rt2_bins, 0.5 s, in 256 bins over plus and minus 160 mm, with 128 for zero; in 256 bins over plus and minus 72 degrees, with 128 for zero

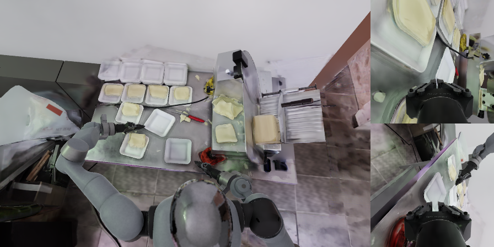R 279 -41 87, 56 63 -54, 40 36 84, 15. L 536 256 29, 22 -85 -48, 11 -47 88, 5. Camera -3 30 1306, 39 -2 -92, -6 -100 -1

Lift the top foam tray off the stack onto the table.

0 126 115 151 128 122 130 214 125 125 123 128 129 129 248
